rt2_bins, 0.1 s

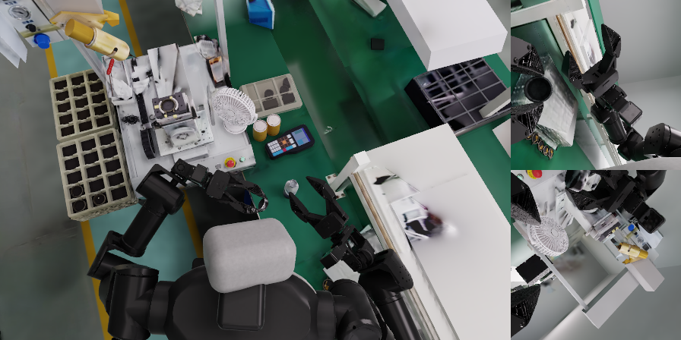R 329 -131 374, 72 69 10, 39 -51 77, 75. L 282 -30 320, -33 -94 -13, -93 34 -16, 33. Camera 51 -18 1293, 33 1 -95, 6 -100 1

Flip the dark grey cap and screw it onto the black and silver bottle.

0 126 133 135 121 119 136 55 128 130 137 120 129 128 200
